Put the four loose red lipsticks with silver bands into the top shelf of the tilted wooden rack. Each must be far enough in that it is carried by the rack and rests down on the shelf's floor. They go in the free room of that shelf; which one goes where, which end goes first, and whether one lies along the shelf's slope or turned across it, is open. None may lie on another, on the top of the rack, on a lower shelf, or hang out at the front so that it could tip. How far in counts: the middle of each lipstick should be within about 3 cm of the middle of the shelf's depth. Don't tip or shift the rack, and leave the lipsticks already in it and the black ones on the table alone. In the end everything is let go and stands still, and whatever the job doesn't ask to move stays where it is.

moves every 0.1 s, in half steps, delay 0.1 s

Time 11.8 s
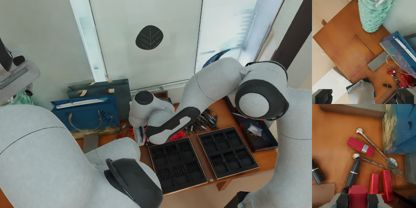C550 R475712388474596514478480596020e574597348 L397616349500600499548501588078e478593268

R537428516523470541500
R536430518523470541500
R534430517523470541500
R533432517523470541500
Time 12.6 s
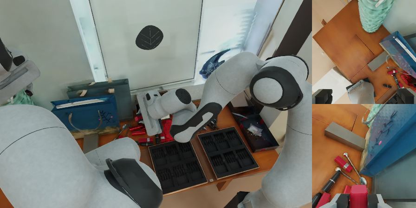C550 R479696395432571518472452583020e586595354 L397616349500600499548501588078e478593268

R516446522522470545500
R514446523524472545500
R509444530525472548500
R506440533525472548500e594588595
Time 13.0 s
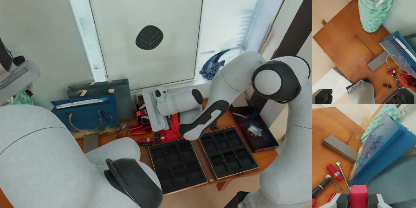C550 R482689397416553514474439575020e593601362 L397616349500600499548501588078e478593268

R503436537524472550500
R504450547520480542500
R504468554517486533500
R500484548514492523500e579606563
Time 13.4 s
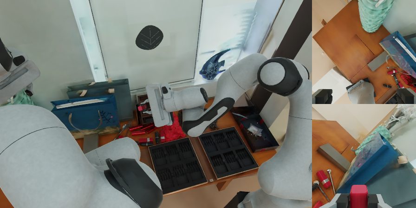C550 R484684401407536507477429567020e604612373 L397616349500600499548501588078e478593268

R494488538514494517500e574600551
R494490532511494512500
R497490529512496510500
R501492532511496506500
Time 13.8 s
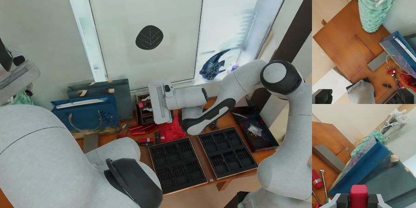C550 R484684405404528505482426565020e613624380 L397616349500600499548501588078e478593268

R501494532511496504500e560580521
R499492529512496502500e565584520
R500488527508500502500
R503486524508502502500
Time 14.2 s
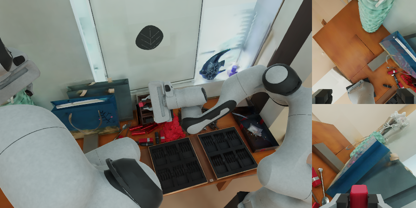C550 R484686408403525504483425564020e618633383 L397616349500600499548501588078e478593268

R502486515508500500500
R500484508509498499500e521514500
R500480508511498497500
R501482511509500497500
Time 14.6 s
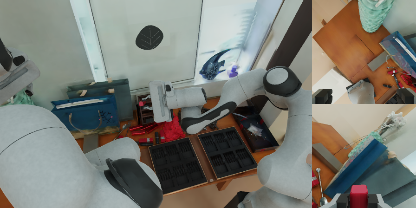C550 R484686409403524504484425564020e620637384 L397616349500600499548501588078e478593268

R503484509509500497500
R505492506505500497500e515502498
Re511504499
R501502496
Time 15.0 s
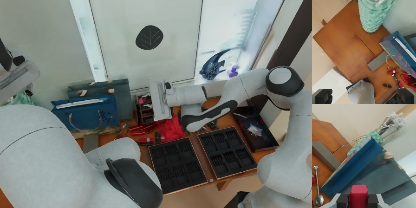C550 R484684411403525505483423561020e622637384 L397616349500600499548501588078e478593268

R500504492
R500504492
R500502492
R501500496
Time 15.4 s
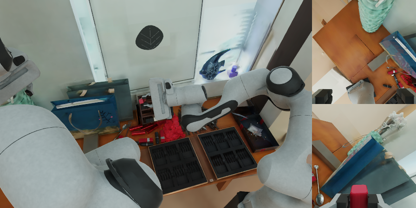C550 R484684410403525505483423561020e622638384 L397616349500600499548501588078e478593268

hold
hold
hold
hold
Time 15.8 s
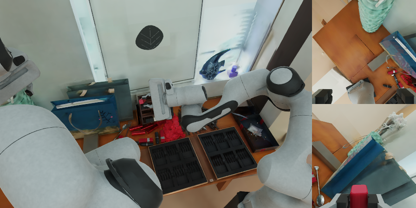C550 R484684410403525505483423561020e623638384 L397616349500600499548501588078e478593268

hold
R501506503
R502508507503500499500
R505512510
R503512516e523546505
R502512520e532566506
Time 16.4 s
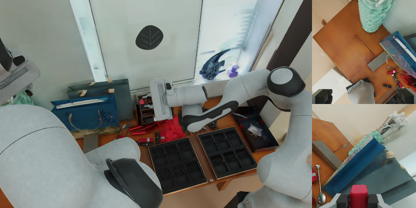C550 R485685410404526504481422560020e624640384 L397616349500600499548501588078e478593268

R500512525
R499514529496504505500
R496516526496502505500
R493516523e530600497
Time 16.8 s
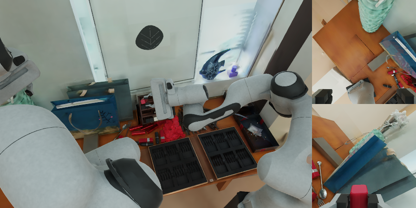C550 R486687413404527505482423560020e629648384 L397616349500600499548501588078e478593268

R491516520e526590496
R494514519498500506500e518576495
R496518511496500505500
R497520510
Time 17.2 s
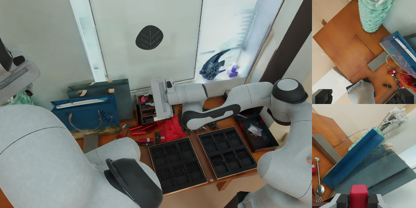C550 R486688416404526506482422560020e633657384 L397616349500600499548501588078e478593268

R496520513
R495518515
R495520517e496520499
R494522519e494516500
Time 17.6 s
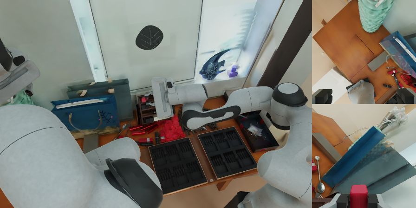C550 R487689418404526506483422560020e635662383 L397616349500600499548501588078e478593268

R495522517
R493520515
R493522515
R495522517e494514500
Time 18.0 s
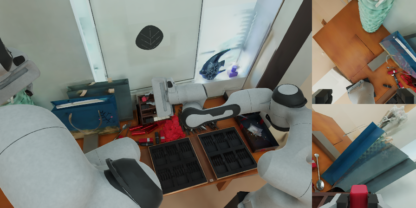C550 R487691420403526505483422560020e635665383 L397616349500600499548501588078e478593268

R496524520e491512501
R493522515
R493516508
R492512504
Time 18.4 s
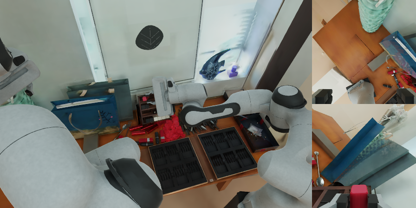C550 R487692422403525505483422560020e635666382 L397616349500600499548501588078e478593268

R492512504
R492512504
R492512504
R491512501
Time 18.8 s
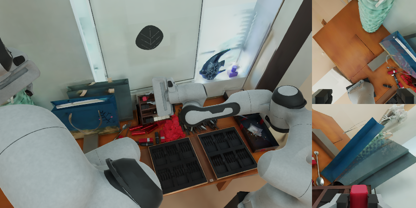C550 R487693422403525505483422560020e635666382 L397616349500600499548501588078e478593268

R493510502
R493508502
R493506502
R495504503
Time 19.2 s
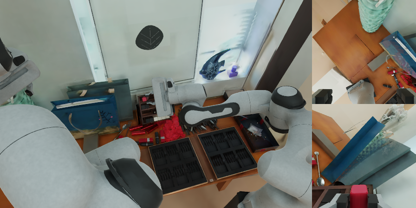C550 R487693422403525505483423561020e635667382 L397616349500600499548501588078e478593268

R497502501
hold
hold
hold
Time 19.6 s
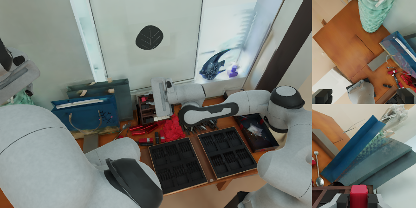C550 R486694423403525505483423561020e634667383 L397616349500600499548501588078e478593268

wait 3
R502500501500500500516
R502500501500500500516
R502500501500500500511
hold
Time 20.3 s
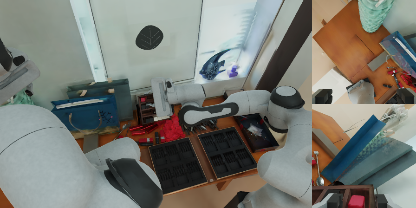C550 R486694423403525505483423561037e634667383 L397616349500600499548501588078e478593268

hold
hold
R520472469
R540444439
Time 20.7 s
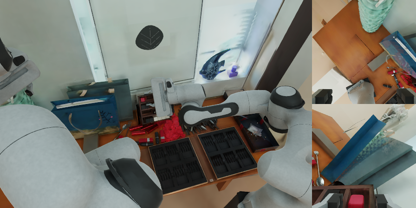C550 R486694423403525505483423561036e634665383 L397616349500600499548501588078e478593268

R544446421494504486500
R544462413486506471500
R533492429481508454500
R521510448479510445500
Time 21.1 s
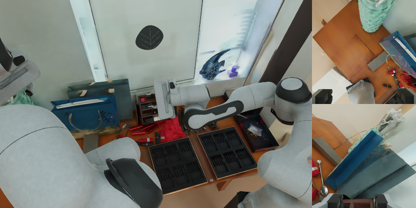C550 R490688414404527505482426564036e634651383 L397616349500600499548501588078e478593268

R508516461480514443500
R502520467480516443500
R502526467479516445500
R502530467479514445500
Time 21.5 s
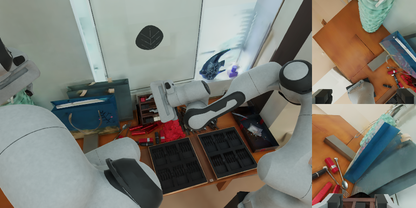C550 R490691408414550505469439573036e625624379 L397616349500600499548501588078e478593268

R506534468479516445500
R506536468479516445500
R504538468481518446500
R501536469484518445500
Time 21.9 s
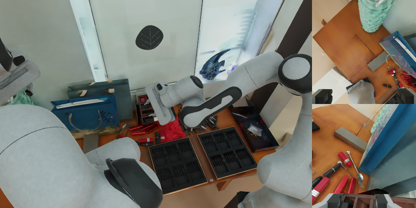C550 R489696403431573502459459581036e615609372 L397616349500600499548501588078e478593268

R500534473486520445500
R497530476490522445500
R496528480494522446500e412446441
R496526480496524446500
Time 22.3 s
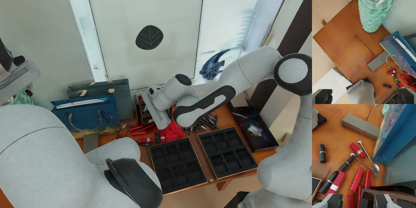C550 R489702398453588500456476587036e605602366 L397616349500600499548501588078e478593268

R495524482498524445500
R495524482500524446500
R495522484504524447500
R495524484506524447500
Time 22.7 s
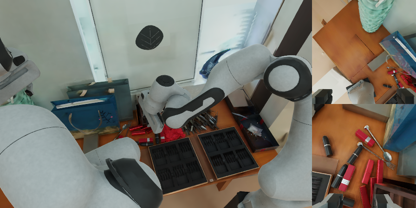C550 R488706395474597502459487590036e595598360 L397616349500600499548501588078e478593268

R494526486508524448500
R495526488510522449500
R495526490512522449500
R492528491512522449500
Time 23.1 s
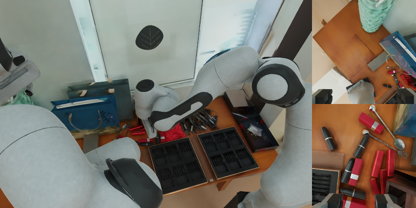C550 R488710390504600505466497594036e583598355 L397616349500600499548501588078e478593268

R490534493512522449500
R486540491512520449500
R483550495512520449500
R479558493512520449500
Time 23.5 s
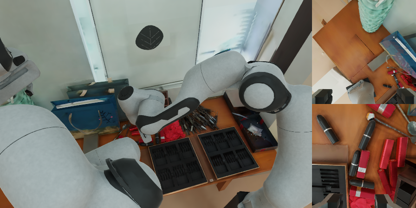C550 R488712387526596507472500596036e574602354 L397616349500600499548501588078e478593268

R474566502510516461500
R470568509510512476500
R474564517509510486500
R481554521507508492500
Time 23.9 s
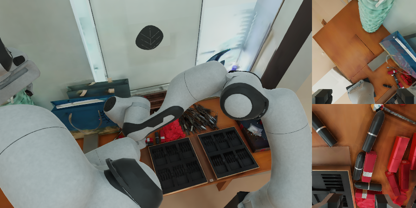C550 R485720384543590507478503597036e563612354 L397616349500600499548501588078e478593268

R485544520508506494500
R486534519508506494500
R485528514508504494500
R486526510508504494500
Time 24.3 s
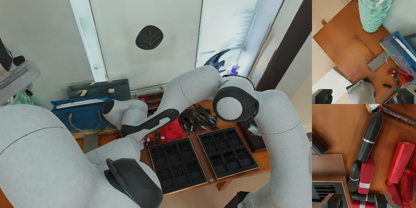C550 R483725385544590506479504598036e561617355 L397616349500600499548501588078e478593268

R486526510508504494500
R488528511509504492500
R492522512509504492500
R494518511510504495500
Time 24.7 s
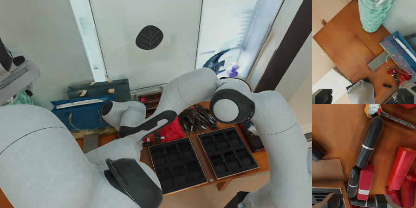C550 R482727385544589506479504598036e559619356 L397616349500600499548501588078e478593268

R496514511510504495500
R498510512510504495500
R496508511510504495500
R497508510508504496500
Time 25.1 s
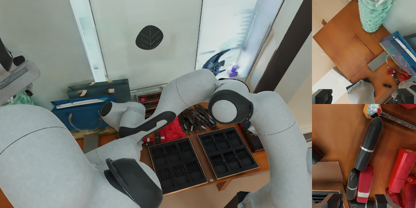C550 R482728385545589507480503598036e558620356 L397616349500600499548501588078e478593268

R498510508508502496500
R499508504
R499506502
hold
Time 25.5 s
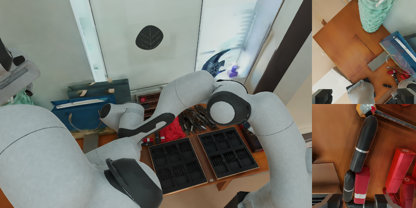C550 R481729386546588509481500598036e557622356 L397616349500600499548501588078e478593268

hold
R501496503
R502496501
hold
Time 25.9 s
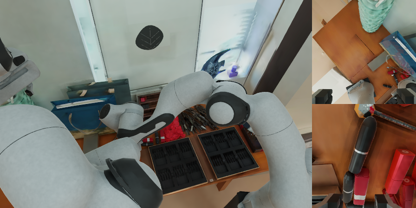C550 R481729386547588509481500598036e557622356 L397616349500600499548501588078e478593268

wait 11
R501508503
R501518504
R499518504
R498524506
R494530505
R492534506
R490532505
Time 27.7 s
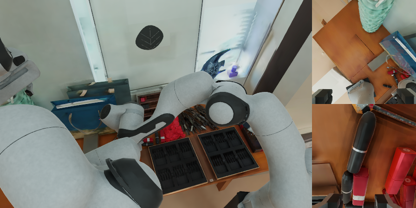C550 R482730387547588509481500598036e557623356 L397616349500600499548501588078e478593268

R490532505
R491532503
R489532503
R489528503
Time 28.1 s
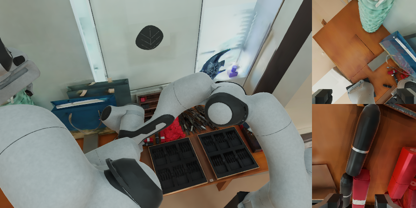C550 R483733387548587509481501598036e557624356 L397616349500600499548501588078e478593268

R487526502
R484522503
R484520503500500506500
R484520503500500506500
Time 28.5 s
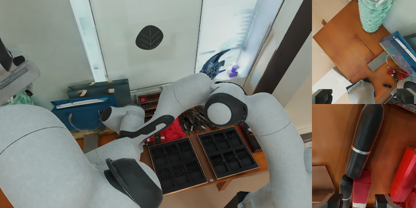C550 R484734386549587509481501598036e557625357 L397616349500600499548501588078e478593268

R484518503500500506500
R488516505
R491512503
R492506504
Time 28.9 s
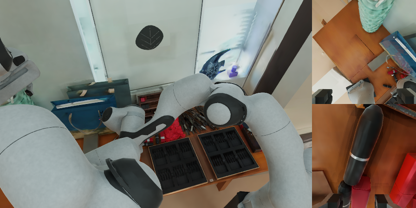C550 R483735387547588509480501598036e556625357 L397616349500600499548501588078e478593268

R493504502
R496504501
hold
hold
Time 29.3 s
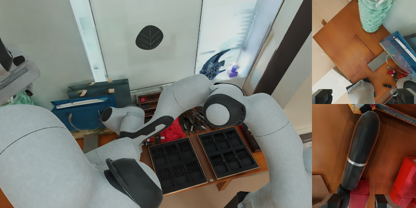C550 R481736387546588509481500598036e556626357 L397616349500600499548501588078e478593268

hold
hold
hold
R502500501500500500495
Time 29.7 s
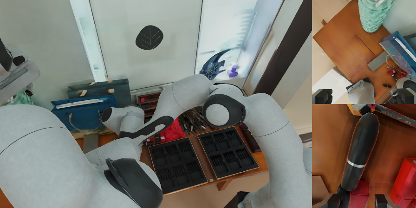C550 R481736387546588509481500598036e556626357 L397616349500600499548501588078e478593268

R502500501500500500495
R502500501500500500491
R503500499500500500491
R503500499500500500491
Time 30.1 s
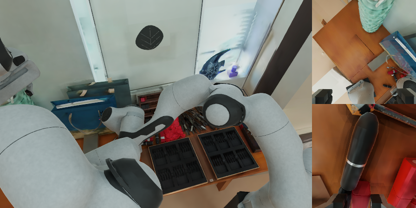C550 R481736387546588509481500598023e556626357 L397616349500600499548501588078e478593268

R503502497498500499491
R503502497498500499495
R503502497498500499495
R503496499498500499495
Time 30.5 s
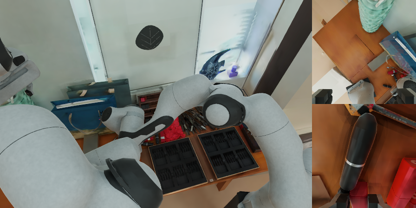C550 R481736387546588509481500598020e556625357 L397616349500600499548501588078e478593268

R500488500500500500506
R499482502
R499476502
R509444499
R518412495
R546380500497496501500
R575354501494490500500
R576378499492490500500
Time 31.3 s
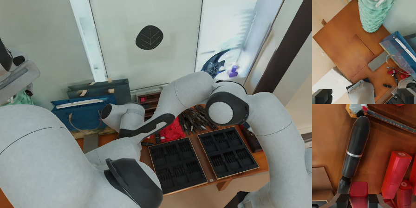C550 R482727389544589511479499598020e560620356 L397616349500600499548501588078e478593268

R573398502487478500500
R562420503484466503500
R553434504479456508500
R548438507477450512500
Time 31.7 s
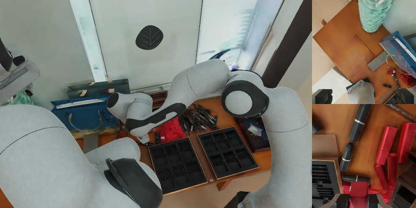C550 R489716391542590511469503595020e567610356 L397616349500600499548501588078e478593268

R547438511479448514500
R546436512479448514500
R544436512479448514500
R543438509479446514500
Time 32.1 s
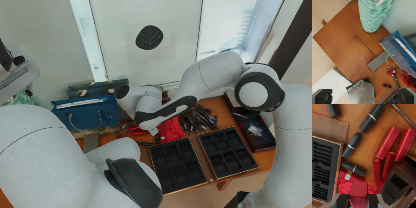C550 R493710395533594511446509584020e576604357 L397616349500600499548501588078e478593268

R542440507479446514500e564438470
R542440505479446514500e562442469
R542442505481448513500
R542442505481448513500
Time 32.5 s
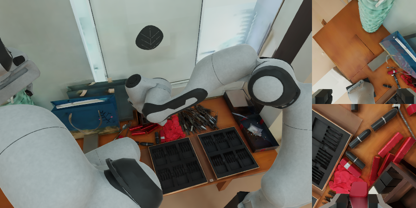C550 R497704399523597509426512566020e583599356 L397616349500600499548501588078e478593268

R542442505481448513500
R542444505479446514500
R540446506479446514500
R540448506481446515500
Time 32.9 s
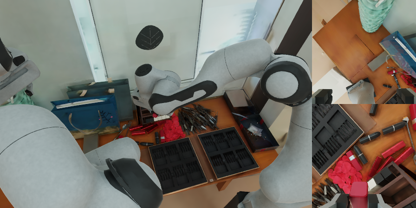C550 R501697403515599504411512543020e591595355 L397616349500600499548501588078e478593268

R538450506481446515500
R536450505481446513500
R536450505481446513500
R536450505481446513500
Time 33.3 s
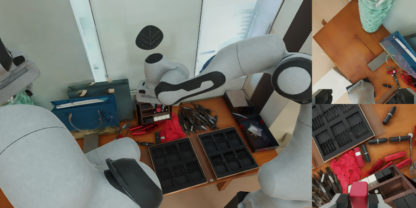C550 R504691407507600498402507518020e598593355 L397616349500600499548501588078e478593268

R539448504479446512500
R539446504478446510500
R539446504478446510500
R536442507476446511500
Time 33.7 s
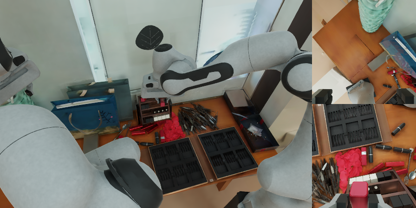C550 R509685410501600491400501491020e604592356 L397616349500600499548501588078e478593268

R521462513479458508500
R510482516483472507500e510516522
R500498515486480506500e500522525
R497506510486486504500
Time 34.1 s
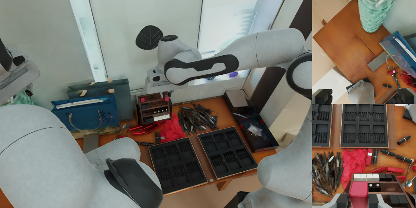C550 R513681414500599486404496474020e607593357 L397616349500600499548501588078e478593268

R496506507487488500500
R494504506490490499500
R494500506492490500500
R493500508492490498500
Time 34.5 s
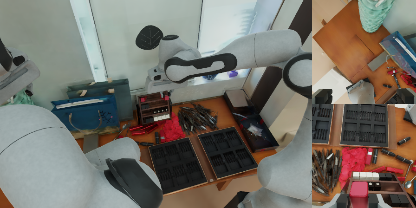C550 R512683417498598482405493470020e607596360 L397616349500600499548501588078e478593268

R495498509494490498500
R498496506495492496500
R499494502495492496500
R501494498497492497500
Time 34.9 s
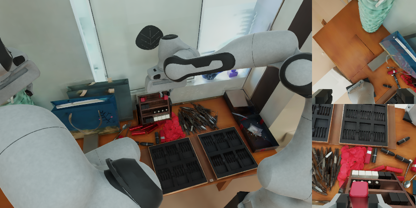C550 R512684418497598481405492470020e607597362 L397616349500600499548501588078e478593268

R499492496497492497500
R501492496497492495500
R501492496497494495500
R499492497499494497500
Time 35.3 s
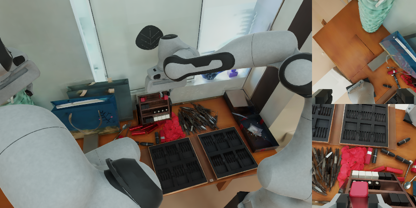C550 R512683418499598480406492468020e607598362 L397616349500600499548501588078e478593268

R499494497
R500498500
hold
hold
